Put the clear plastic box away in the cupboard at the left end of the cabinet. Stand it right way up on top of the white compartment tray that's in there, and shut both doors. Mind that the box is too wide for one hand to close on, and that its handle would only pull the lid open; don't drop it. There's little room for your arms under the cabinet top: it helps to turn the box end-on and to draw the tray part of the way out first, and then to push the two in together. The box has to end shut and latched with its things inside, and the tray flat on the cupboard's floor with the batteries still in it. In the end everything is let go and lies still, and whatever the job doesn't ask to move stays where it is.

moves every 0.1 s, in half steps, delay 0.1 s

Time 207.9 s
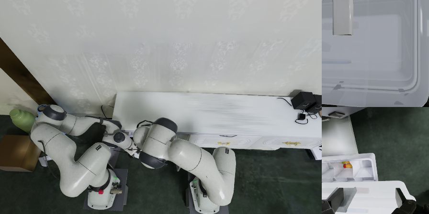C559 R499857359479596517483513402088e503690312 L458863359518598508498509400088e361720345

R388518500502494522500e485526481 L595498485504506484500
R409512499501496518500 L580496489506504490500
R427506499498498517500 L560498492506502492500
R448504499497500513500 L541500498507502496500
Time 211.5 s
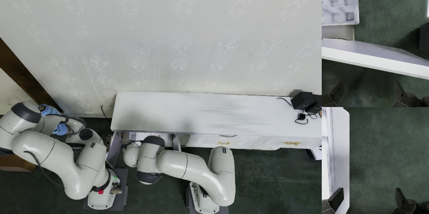C559 R474878355487597520509521403088e495718302 L404834352502599510497510401088e363669317

R539544608525498479500 L489494505
R537544602522500482500 L494492502
R536542588519502485500 L498492499
R533538578515502488500 L499492498
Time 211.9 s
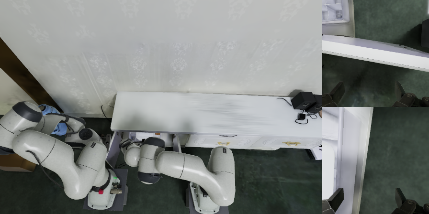C559 R476879368494595531513532406088e496726304 L402834354501599511496511401088e364669318

R533536570514504490500 L501494496
R532534566512504491500 L503496495
R532532551508504492500 L503498495
R531532537506504492500 L505500495
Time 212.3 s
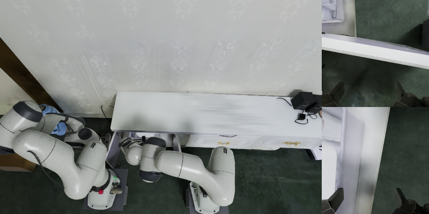C559 R476880376497593537514537408088e497731306 L402833354501599511496511401088e364668318

R531532523503504495500 L505500495
R530530513501502496500 L503500495
R532530510
R531530508
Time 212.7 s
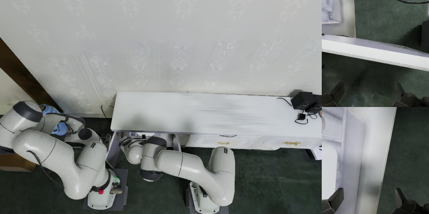C559 R477881379497592539514539409088e498734307 L402833353501599511496511401088e364668318

R529528509
R521522509
R510512508
R501500504
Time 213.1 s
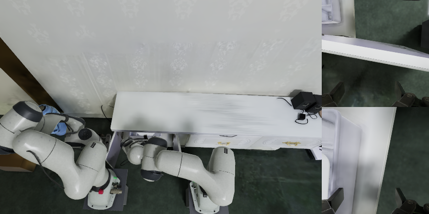C559 R480885380499592539514538409088e498736308 L402833353501599511496511401088e364668318

R496494501
R493492498
R495492497
R495492495
R497492495
R497494495
R497494495
R500492475
R505490455
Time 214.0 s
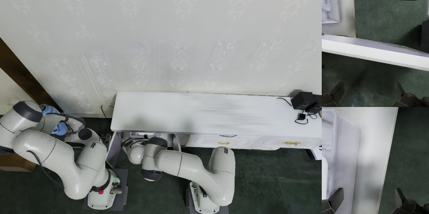C559 R480885381499592539514539409088e499737308 L402833353501599511496511401088e364668318

R516476434
R528462416
R542430415
R553398420
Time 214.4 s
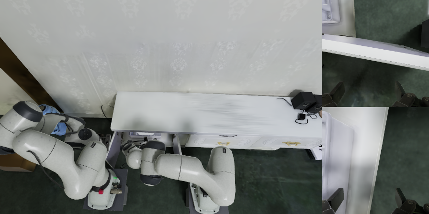C559 R481883374500592539515539409088e497734301 L402833353501599511496511401088e364668318

R564372427
R569356432497504503500
R578352436495506505500
R583352437493504506500
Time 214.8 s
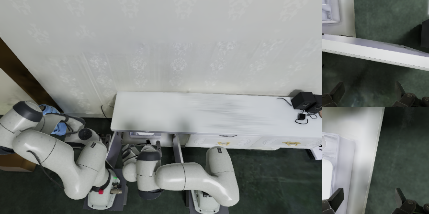C559 R489868365502591541516540410088e494720286 L402833353501599511496511401088e364668318

R588362442493502506500
R590370443496500507500e536364416
R578394450496498507500e535390422
R562414459498498507500
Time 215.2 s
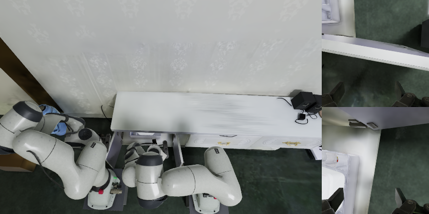C559 R501850359504592539513539409088e496702277 L402833353501599511496511401088e364668318

R537444468498498507500
R515468479498498509500
R501482489498500509500
R495488497500500508500
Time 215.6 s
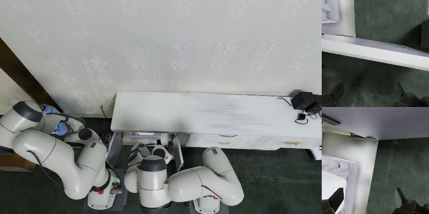C559 R508842354504592538515537408088e499694271 L402833353501599511496511401088e364668318

R492490500500500508500
R492490500500500508500
R494490500500498508500
R495490497
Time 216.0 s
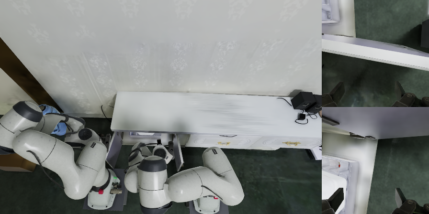C559 R508842355502592538513538408088e499693270 L402833353501599511496511401088e364668318

R497492495
R497496497
hold
hold
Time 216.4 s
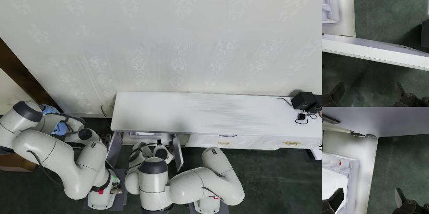C559 R507841354500592538513538408088e500692269 L402833353501599511496511401088e364668318

R501502504
R501502504
R502504501
R502504501
R502504501
R502502501
R501502502
R501502502
R501502502
R501502502
R501502502
R501502502
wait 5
R517486495496502499500
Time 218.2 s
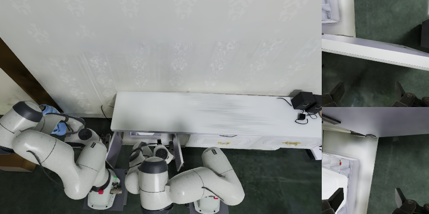C559 R507840354499592538513538408088e500691269 L402833353501599511496511401088e364668318

R535468493492504500500
R571434485484508500500
R595400475476510502500
R611374467466512505500
R619358458461514508500
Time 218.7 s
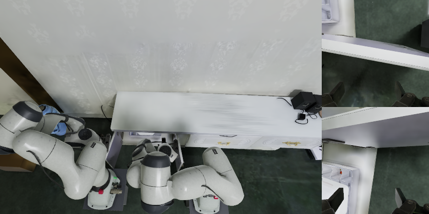C559 R518835355504594534511534407088e503683275 L402833353501599511496511401088e364668318

R627364454459516511500
R630374453462518514500
R623418455467516515500
R613458460473512513500
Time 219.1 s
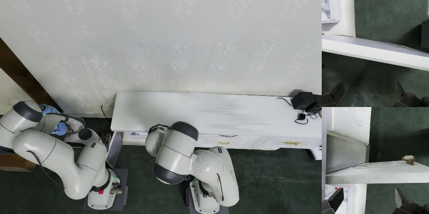C559 R540819352505598517504517401088e520659295 L402833353501599511496511401088e364668318

R593514469478510510500
R581558479481506505500e471540562
R557594489484502500500e409590561 L502500499
R545618498488502495500
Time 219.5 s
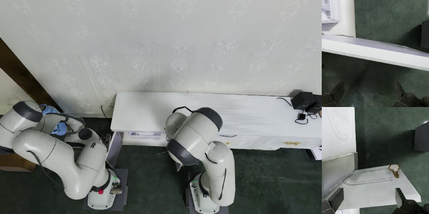C559 R553818347497600505497505400088e532652306 L402833353501599511496511401088e364668318

R510624506492502492500 L522514498498500501500
R482624509494500487500 L543528497494500502500
R450608507496498486500 L572544498492500500500
R429592506497500488500e422594502 L595558498491500498500
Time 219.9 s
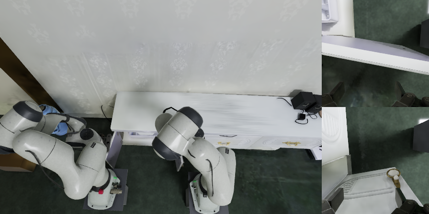C559 R554832347496600501497501400088e520665312 L404834353499600509496509400088e364669319

R415576506498502492500e443572496 L608568502491500496500
R409564509500506494500 L615574503490498494500e489600598
R408554512503506495500 L616574509492498494500e495604599
R408552514505508495500 L614572515495498495500
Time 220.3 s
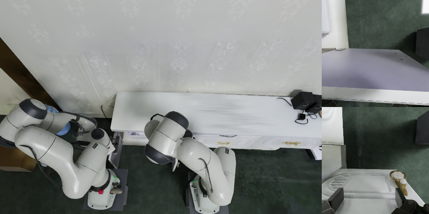C559 R541843347498600499499499400088e511676312 L417841351498600504495504400088e363677328

R405548517507506494500 L611566520
R402546520509504496500 L613560522502498493500
R406542527511504495500 L613552528506498492500
R413538531515504494500e466552480 L609546535511498493500
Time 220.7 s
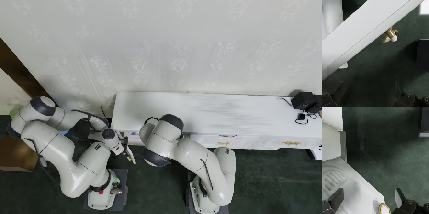C559 R528848349498600501498501400088e508681312 L429847352498600503495502400088e364688339

R435534536515504494500 L588542545514498492500
R453530535514504492500 L571538550517498493500
R475528538514504492500 L552534557519498493500
R486526541516506492500 L540532558519498495500
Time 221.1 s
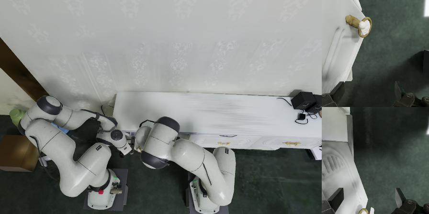C559 R517851355497600507498507400088e505685311 L440851356499600507495507400088e365697345

R494524541516506492500 L534530557517498495500e511544526
R499520542516502492500 L531528556517498495500
R502516539514500492500 L528526551515498494500
R503514534513500493500 L526522545513498494500
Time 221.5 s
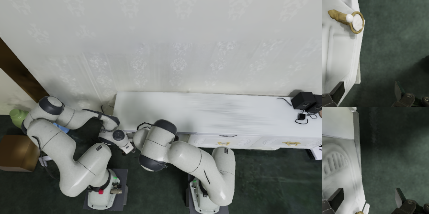C559 R515854360498599513496512401088e503689309 L442853362499599512496512401088e365700346

R504512530511500493500 L523522539513498494500
R503510528511500495500 L522520538513500494500
R503508528511500495500 L522522536511500495500
R503508528511500495500 L522522536511500495500
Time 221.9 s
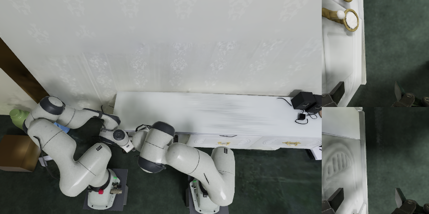C559 R515855364499599516495516401088e501692308 L443853366499599516496516401088e366701347

R502508532511500495500 L522522538511498495500
R501508537511500495500 L524522537513498494500
R501508543511500495500 L524522543513500494500
R503508549513500494500 L523522550515500496500e514528521
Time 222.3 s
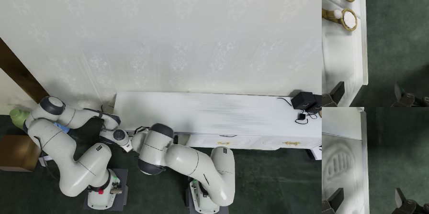C559 R515855364499598517496517402088e500693307 L443854367499599517496517402088e365702347

R502504541511500495500 L519518541511500495500
R504498532509500496500 L517514533511500495500
R507488502503500497500 L511504503505500497500
R508480475499500498500 L508496475501500496500
